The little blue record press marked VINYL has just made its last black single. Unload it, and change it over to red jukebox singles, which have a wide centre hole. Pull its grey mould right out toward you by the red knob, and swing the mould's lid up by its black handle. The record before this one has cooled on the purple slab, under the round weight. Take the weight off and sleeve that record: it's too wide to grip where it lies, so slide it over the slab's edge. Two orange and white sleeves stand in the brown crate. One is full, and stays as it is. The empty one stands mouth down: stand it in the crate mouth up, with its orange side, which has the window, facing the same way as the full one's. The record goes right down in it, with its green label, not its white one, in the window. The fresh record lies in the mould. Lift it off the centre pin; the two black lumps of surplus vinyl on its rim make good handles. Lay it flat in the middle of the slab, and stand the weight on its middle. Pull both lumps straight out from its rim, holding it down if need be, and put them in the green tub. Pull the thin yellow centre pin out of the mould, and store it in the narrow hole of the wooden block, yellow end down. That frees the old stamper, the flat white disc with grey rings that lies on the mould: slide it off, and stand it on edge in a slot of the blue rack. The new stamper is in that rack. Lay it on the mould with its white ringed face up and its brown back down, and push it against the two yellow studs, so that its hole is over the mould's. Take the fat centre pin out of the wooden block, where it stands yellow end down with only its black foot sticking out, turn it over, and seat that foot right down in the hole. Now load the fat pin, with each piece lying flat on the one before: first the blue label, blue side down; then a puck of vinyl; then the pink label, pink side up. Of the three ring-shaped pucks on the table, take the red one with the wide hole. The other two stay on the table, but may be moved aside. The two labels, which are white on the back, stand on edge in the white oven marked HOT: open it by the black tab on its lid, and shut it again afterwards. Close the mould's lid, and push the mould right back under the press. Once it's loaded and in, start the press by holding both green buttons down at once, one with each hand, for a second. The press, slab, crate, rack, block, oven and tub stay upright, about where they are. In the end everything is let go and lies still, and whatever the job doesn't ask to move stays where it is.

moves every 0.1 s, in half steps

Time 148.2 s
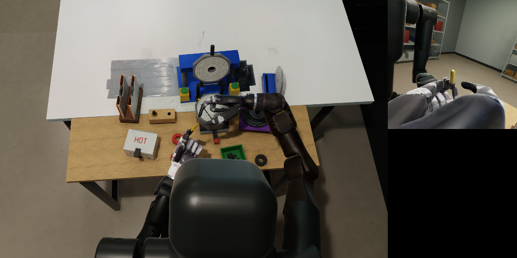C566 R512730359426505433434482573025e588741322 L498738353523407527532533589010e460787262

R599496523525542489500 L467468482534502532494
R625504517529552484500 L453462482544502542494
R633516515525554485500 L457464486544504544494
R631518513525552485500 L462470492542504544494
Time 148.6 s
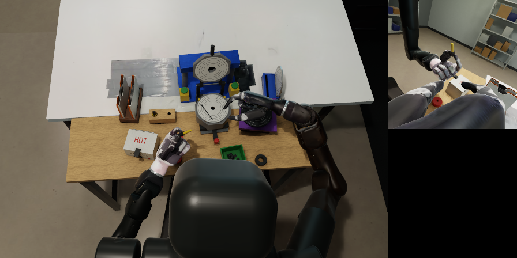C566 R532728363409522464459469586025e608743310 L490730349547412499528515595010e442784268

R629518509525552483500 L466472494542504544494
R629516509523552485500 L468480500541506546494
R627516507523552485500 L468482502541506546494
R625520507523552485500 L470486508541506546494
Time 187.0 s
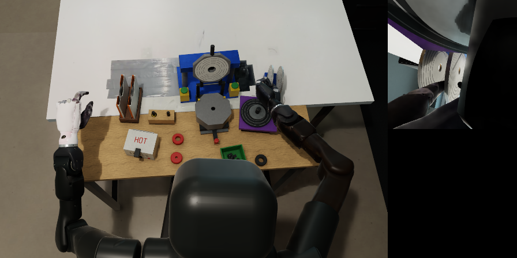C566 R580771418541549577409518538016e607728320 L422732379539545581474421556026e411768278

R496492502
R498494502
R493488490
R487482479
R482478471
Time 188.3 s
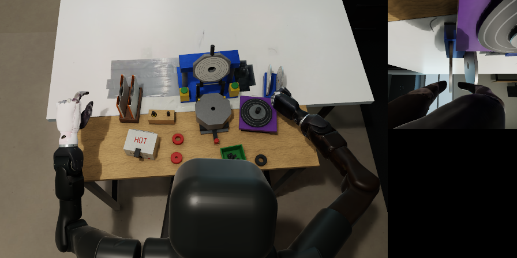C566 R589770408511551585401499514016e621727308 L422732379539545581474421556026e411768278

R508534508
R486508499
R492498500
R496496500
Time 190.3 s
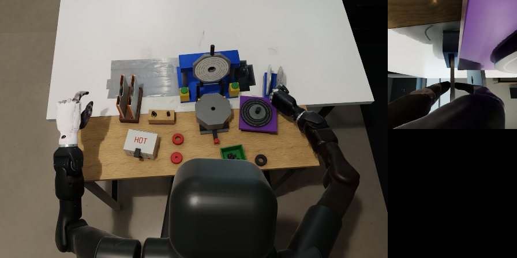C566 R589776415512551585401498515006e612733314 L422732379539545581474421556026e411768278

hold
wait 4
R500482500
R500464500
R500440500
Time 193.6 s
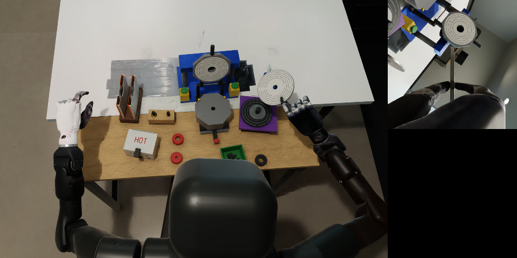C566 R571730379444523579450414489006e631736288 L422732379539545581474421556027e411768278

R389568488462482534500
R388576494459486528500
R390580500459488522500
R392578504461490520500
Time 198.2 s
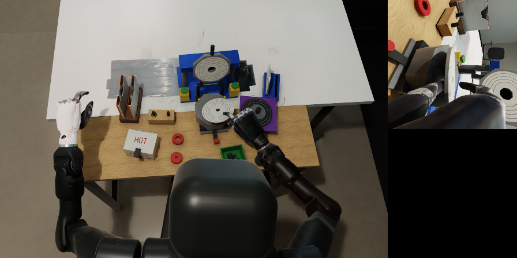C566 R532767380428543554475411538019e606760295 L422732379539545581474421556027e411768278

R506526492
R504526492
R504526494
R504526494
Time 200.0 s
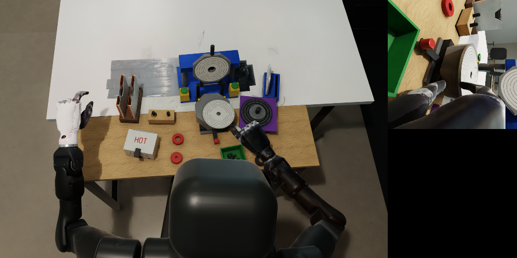C566 R539778373428544553475411538019e609762287 L422732379539545581474421556027e411768277

hold
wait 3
R491460484498500498505 L544516494500500500505
R482422469498502498505 L587532485498502498505
R471402486496504494500 L617544482496506494500
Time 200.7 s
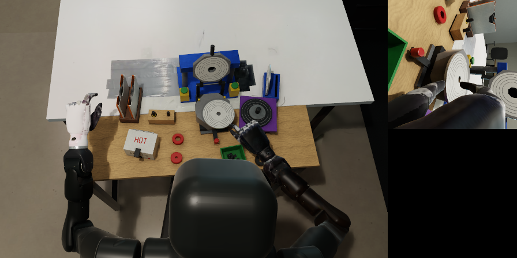C566 R536769370429546553473413541021e611760288 L432734378538544581475421555027e416771277

R465408512489506491500 L615552482494506494500
R459442556483508487500 L615552482492508494500
R459466588481510485500e434492582 L613554482490508493500
R459498602473512483500e414496585 L611554480490508493500e597542487
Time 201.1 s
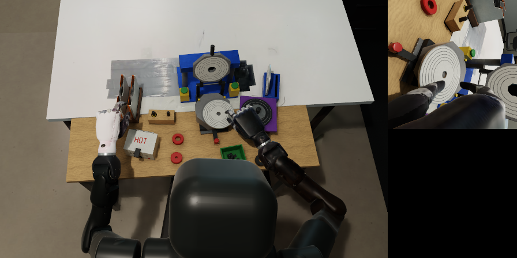C566 R533763378439561551468422554021e609757296 L451743375542547578475424559027e428778276

R453512599467512488500 L613554480487510491500e605540484
R452524577459512486500 L615554480485512487500
R455520560455510488500 L613554482481514489500
R464500534476504495500e436490541 L609556482477516487500
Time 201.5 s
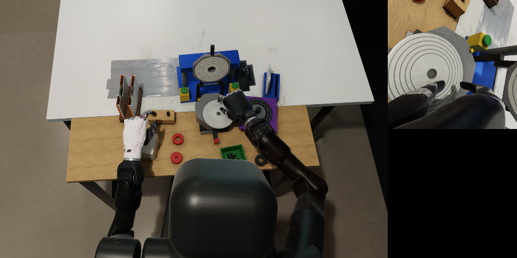C566 R528770394451580535467447578021e594752312 L475754371551553568477433570027e447784273

R477484517e454512510 L607554482477518485500e587514485
R482496499 L605556482473520485500e590510489
R490512495 L607560482469522482500
R498510496 L603558484465526480500
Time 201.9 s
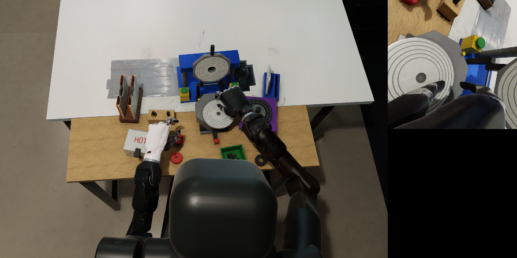C566 R526768395450580534468447578021e589754313 L495765368566558548482450585028e460786272

R498504498e482516493 L605558484461530478500
Re477520491 L597554487459530480500e548492527
R492504496 L592548489459532478500e546490534
R496506498 L582540494459530476500
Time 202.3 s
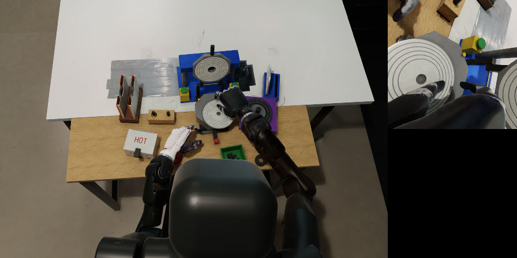C566 R525769395450580534468447578021e587756312 L513777364582556513498481598028e467785276

L574538496459530478500
L542520502477518487500
Re488510495 L512504507494504496500
Re490510495 L502496504
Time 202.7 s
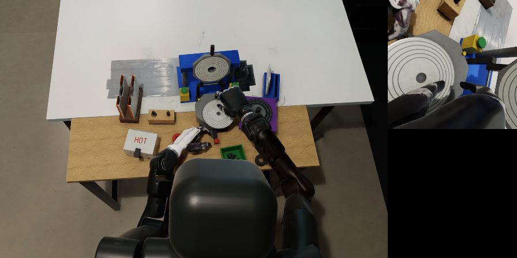C566 R526769395451580534467447578021e586756312 L520781365586551497507494600028e469783281

hold
hold
hold
hold
hold
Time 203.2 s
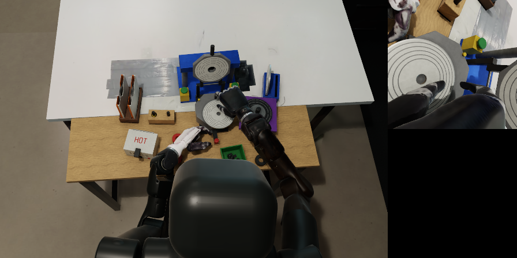C566 R525769395451580534468447578021e586757311 L521780365586551497507494600028e470783282

hold
hold
R502512496 L512508499
R502522494 L526516497
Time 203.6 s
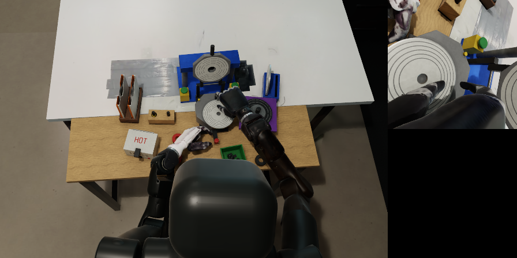C566 R526769395451580534468447579021e586757311 L521781365586550497507495600028e470783281

R502518494 L536520494
R500508496 L538520492
Re490508495 L524514493
Re490508497 L512508493
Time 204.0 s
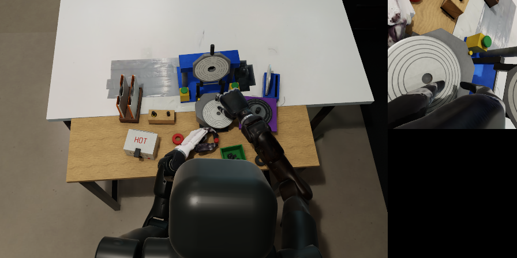C566 R526771394451580534468447579021e585759310 L527783364587550497507495600028e474783281

R496500498 L502506498
L500506498
L502504498
hold
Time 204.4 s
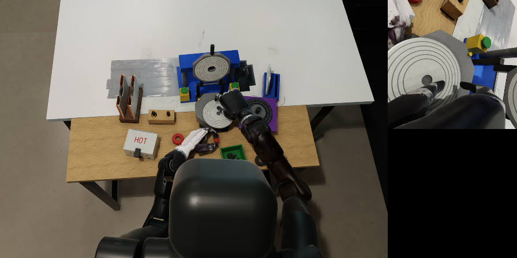C566 R526772394451580534468447579021e585759309 L527783364586550497507494600028e474783280

hold
L500502498498500500469
L500502498498500500469
L500502500500500500488
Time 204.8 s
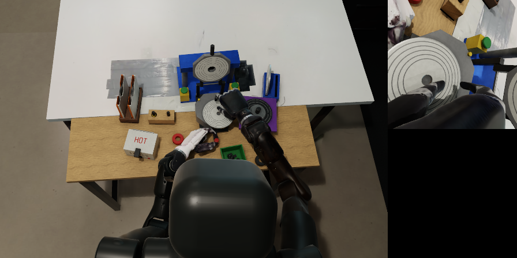C566 R526772394451580534468447579021e585759309 L527783364586550497507494600017e474783280

L500502500500502500488
L500502500498500500488
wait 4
R500506500
R498510500
R500514500
R498512500
R500512500
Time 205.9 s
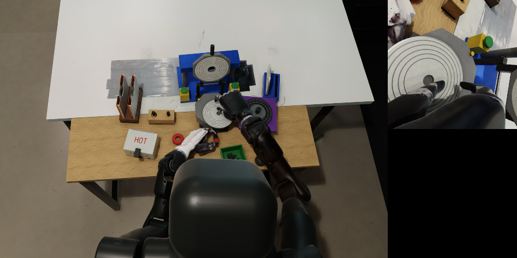C566 R526773394451580534468447578021e584760309 L527783364586550497507494600017e474783280

R500516500
R500516500
R500500500500500500500
R500500500
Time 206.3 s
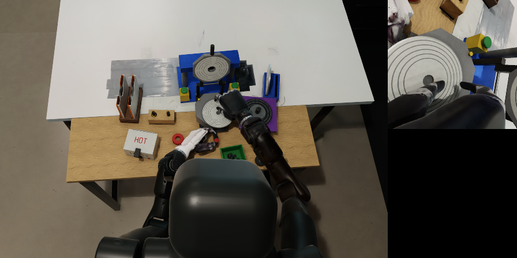C566 R525773394450579535468446578021e584760309 L527783365586550497507494600017e474783281

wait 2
R502510498496500498500
R502516496494500496500
R494514504494500496500
R487514511
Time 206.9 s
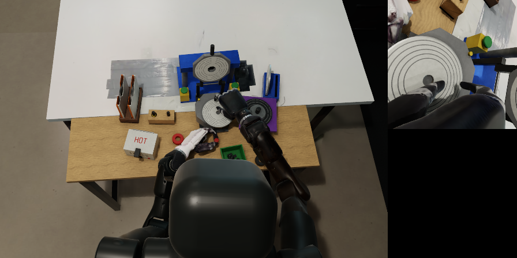C566 R525773395451580534468447578021e583759310 L527783365586550497507494600017e474783281

R479512515
R475512515
R475512517
R477512515
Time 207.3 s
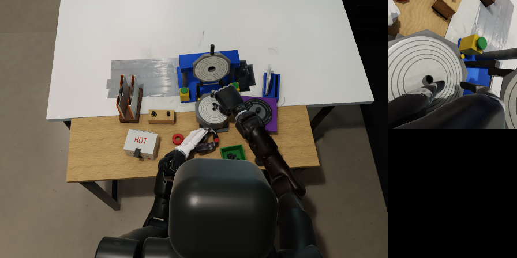C566 R522773399451580534468447579021e579757313 L527783365586550497507494600017e474783281

R483512515e474496509
R489512515e478496509
R493514516
R495512516
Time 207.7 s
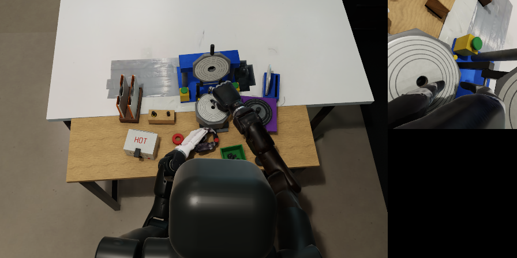C566 R520773403451580534467447578021e576756315 L527783365586550497507494600017e474783281

R497512510
R498512502
R500512498
R500512498
R500512498
R500512498
R500512498
R500512498
R500512498498500498507 L500500498500502500522
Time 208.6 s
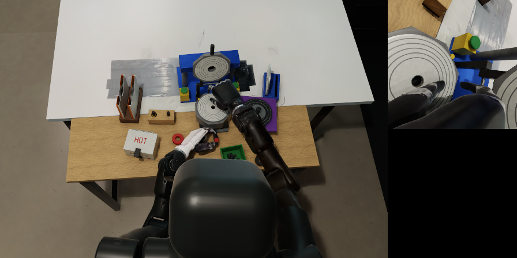C566 R519773404451580534467447579021e575755316 L527783365586550497507494600017e474783281

R500512498498500498507 L500500498500502500522
R500512498 L500500500500500502512
R500514496
R502512496
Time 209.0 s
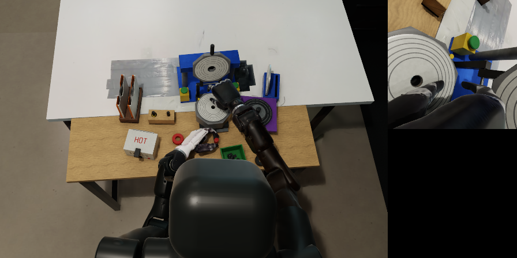C566 R519773404451580534467447578025e575755316 L527783364586551496507494600028e474783281

R502514496
R502514496
R502512496 L486492503
R502512496 L472484502
R500504500498500500500 L462478506
R500494504500500500500 L454474508
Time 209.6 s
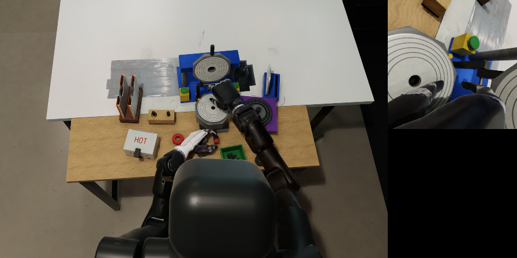C566 R519773404451580534467447578025e575755316 L526783363586550493510498599030e472783280

R502478504 L429458520521478509500
R502462502 L415446525535462516500
R479450479503500522500 L419442514541460518500
R456444456504498544500 L416440511541462518500
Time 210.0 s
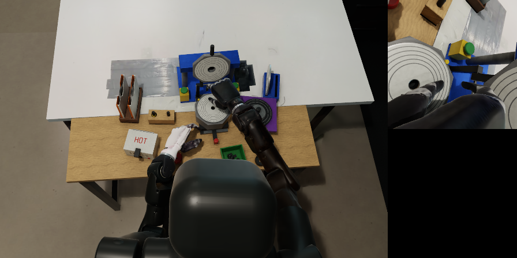C566 R516767401445577533471445579025e574756315 L510774366577559524488476596030e470785275

R441456437498498546500 L410438511541466518500e502506464
R430470428492498540500 L403434513541468520500e495506472
R414478433486496533500 L397434516539470518500
R403486441479494525500 L397432516537476518500
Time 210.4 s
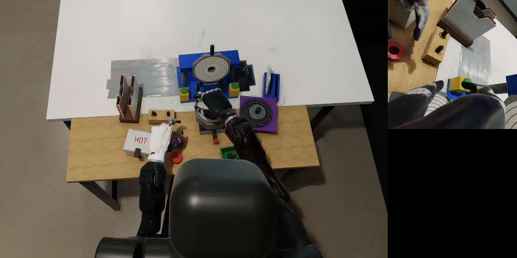C566 R503763389428564527483447583025e567763309 L492764369562557553474451583031e467786270

R396504462475494515500e407504491 L389434516533480520500
R391514478472492509500e400488503 L389434518531482518500
R390530494470490506500 L387432518529486516500
R394532508472490502500 L389432518527488515500
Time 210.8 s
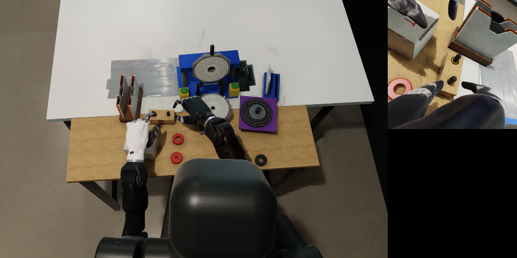C566 R484772385425566509481466592025e552760309 L471755371549553569472435571031e455785272

R405536521472490500500 L387428520525490513500
R409536529474490499500 L389428520521492511500
R441508523488494499500 L387432520519492511500
R471478514 L387432518517494511500
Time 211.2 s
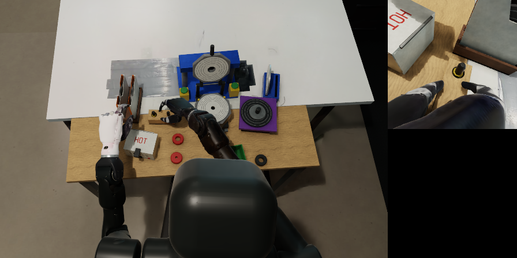C566 R473782387427568494476483596025e541750316 L453746374544549575472428563031e441783276

R489468511506498504500 L385434518515494509500
R496480508 L383434518515494509500
R500486508 L385434518512496507500
R500486508 L385436518510496505500
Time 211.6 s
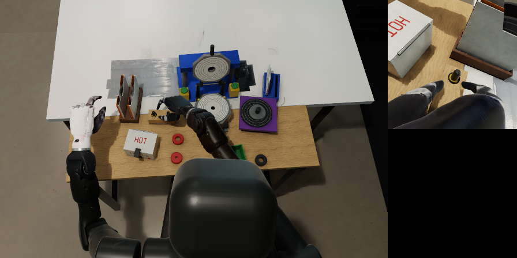C566 R471779388426567495475481595025e540749317 L428737378541546579473424559031e425776279

R500490506 L429450512508496506500
R500492504 L472468504508498504500
R500496502 L502480500506502502500
L504480500506502502500
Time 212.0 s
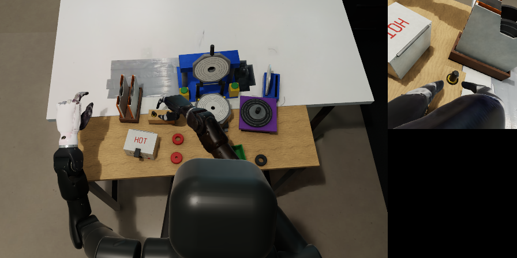C566 R471778388426567495476480595025e540748317 L422734379538546580474422557031e420773281

L502482500506500502500
L502482500506500502500
L502486500
L502490500
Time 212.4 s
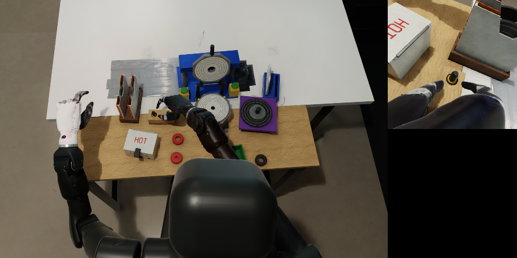C566 R471778388426567495476480595025e540748317 L422733379539545580474422556031e420772281

L500494500
hold
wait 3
R488508501
R478518501
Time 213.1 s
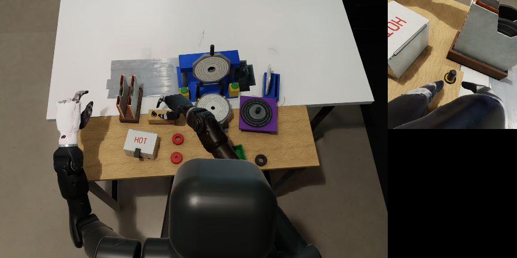C566 R470779389426567496476479595025e540748317 L422732379539545581474421556031e420772282

R470524498498500500500
R462522492
R472510494
R482502493
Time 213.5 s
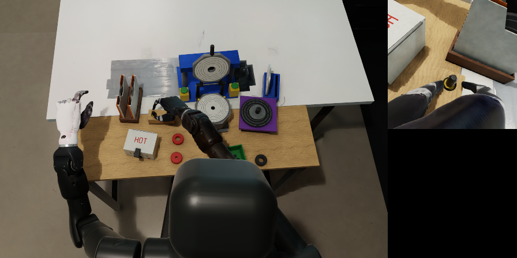C566 R466783389426567496477480595025e536745318 L422732379539545581474421556031e420772282

R492498496
R494500496
R496502496
R496500496
R496500496
hold
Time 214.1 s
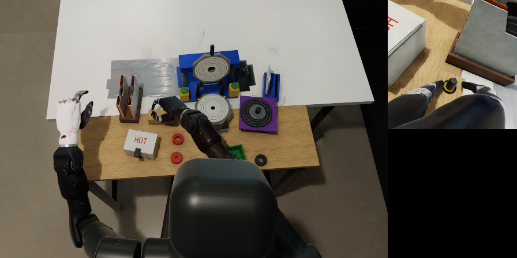C566 R465783389426567496476480595025e535744318 L422732379539545581474421556031e420772282

hold
hold
hold
R500500500500502498471
R500500500500500498471
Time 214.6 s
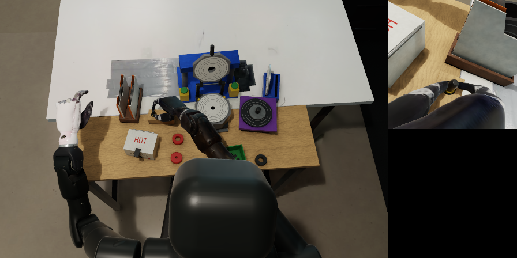C566 R465782389425567496477480595013e535744318 L422732379539545581474421556031e420772282

R500500500500500500493
R500500500500500500493
R500502500500500500493
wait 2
R500490500
R500478498
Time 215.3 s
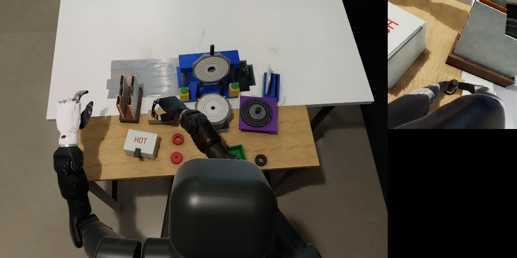C566 R465782389426567495476480595013e535744318 L422732379539545581474421556031e420772282

R500462500
R502452504
R502448504
R502446506
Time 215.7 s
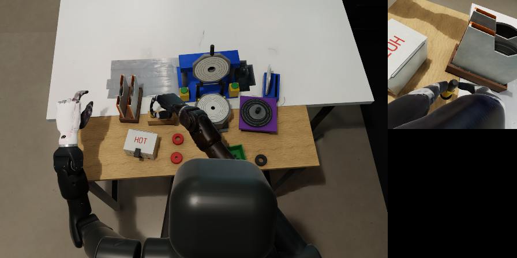C566 R464775387425566494476481595013e536745318 L422732379539545581474421556031e420772282

R504464506
R506482508
R506496508
R506500506
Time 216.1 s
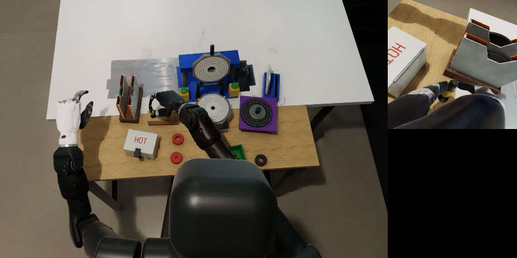C566 R464770388425566495476480595013e536744318 L422732379539545581474421556031e420772282

R506500506
R506500506
R504500504
R502498502
hold
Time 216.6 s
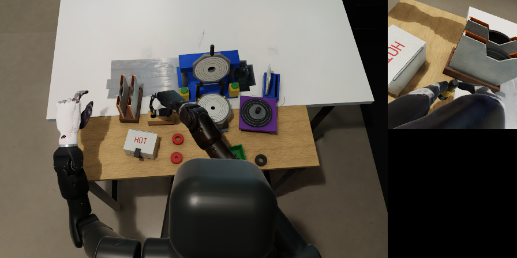C566 R464770388425566495476480595013e536744318 L422732379539545581474421556031e420772282

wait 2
R512470469495500522493
R525440439490498545493
R540438424487498557493
R550454421483496557493
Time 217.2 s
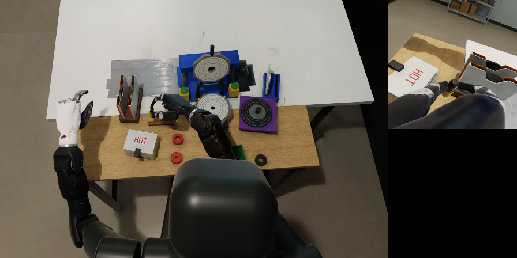C566 R468755377410542490479477595013e541756311 L422732379539545581474421556031e420772282

R548458427481492555493
R542456434481490553493
R541452438479488551493
R541450440477484551493
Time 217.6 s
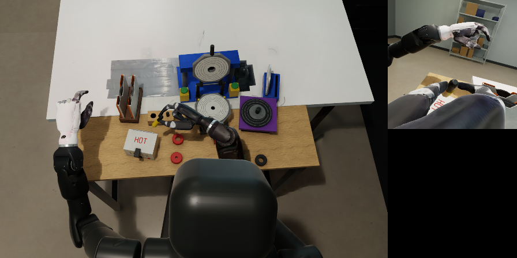C566 R476743364402504479478483596013e544765301 L422732379539545581474421556031e420772282

R537450446475482549493e516526471
R538454454473482548493e519522477
R544462464470480540493 L539484480498520506500
R546464467468480538493 L578470460497538514500
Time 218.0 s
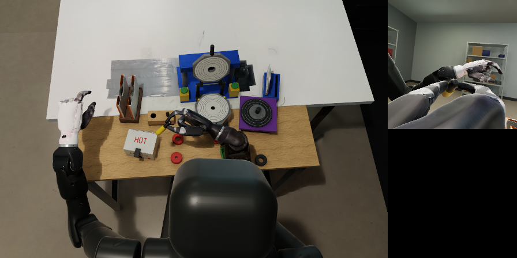C566 R484731354411467467468494594013e547769297 L427729377545545577481421558031e418771282

R543466472466478538493 L593462449497544520500
R541468472464478538493e606518504 L593468447495544520500
R537474476460478536493e641516512 L595472447493544520500
R547514487459478516493 L595472449495546520500
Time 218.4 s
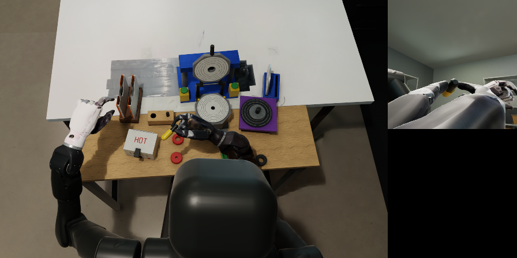C566 R491720347434434465450505586013e559771297 L446723366560555558510422562031e410765282

R556518499459482514493 L597470449497548520500
R550504491457480520493 L597470451497546520500e462446538
R543506486455480520493 L599472451497546520500e469444548
R545510486455480518493 L599476449495548522500
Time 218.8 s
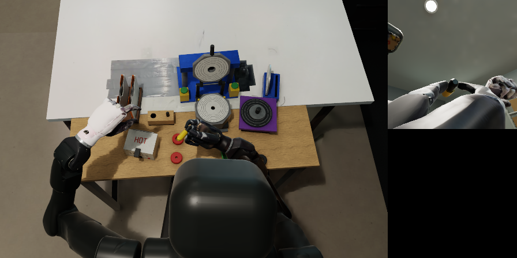C566 R500718346449417478437519575013e572772296 L463718356568563538536426557031e404757288

R543516484455480516493e569504474 L599476449497548520500
R543518482453480515493 L601474450497548520500
R547522477451482515493 L603478448497548520500
R547526473451482515493 L603476448499548520500
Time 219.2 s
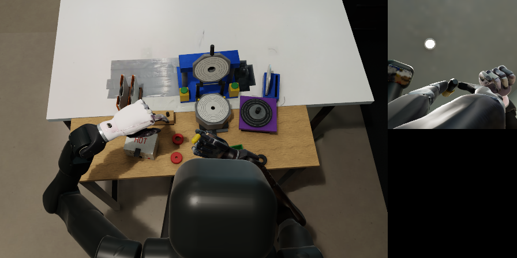C566 R510718342466406505421531553013e584773290 L484715344566575509566437540031e407746305

R548532467451480513493e569504446 L605480448497550518500
R550536463449480511493e577498444 L607482448497550518500
R533528478470490502493 L609484448497550518500
R514520491490498497493 L609486446497552518500
